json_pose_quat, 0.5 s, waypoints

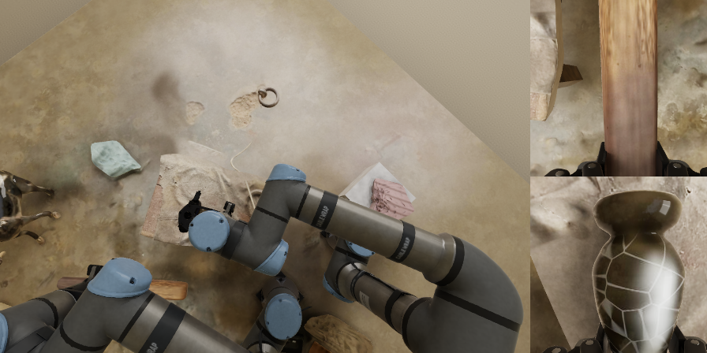R 335 123 279, 5 4 -100, 44 -90 -2, 51. L 400 420 388, 0 0 -100, -68 74 0, 41. Camera 266 14 1059, 12 -11 -99, -68 -74 0
{"right": {"position": [0.335, 0.123, 0.279], "rotation": [0.014, -0.974, -0.223, -0.029], "gripper": 0.051}, "left": {"position": [0.400, 0.420, 0.388], "rotation": [0.001, -0.362, 0.932, 0.002], "gripper": 0.041}}

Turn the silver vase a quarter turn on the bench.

{"right": {"position": [0.351, 0.122, 0.297], "rotation": [0.020, -0.996, -0.079, -0.026], "gripper": 0.011}, "left": {"position": [0.401, 0.420, 0.388], "gripper": 0.001}}
